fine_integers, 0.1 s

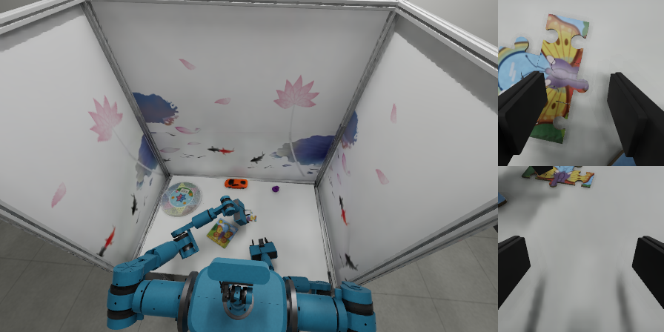R 374 -73 59, 76 19 -63, 25 -97 1, 72. L 521 18 47, 10 -39 -91, -98 -22 -2, 44. Camera -83 -29 1294, 65 4 -76, 8 -100 1
37373,-7292,5939,-27227,-3455,-13050,7200,52067,1795,4690,22246,-17903,4847,4422

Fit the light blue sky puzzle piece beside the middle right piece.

37371,-7306,5934,-27230,-3452,-13048,7200,50986,2723,4769,22709,-17295,5016,4366
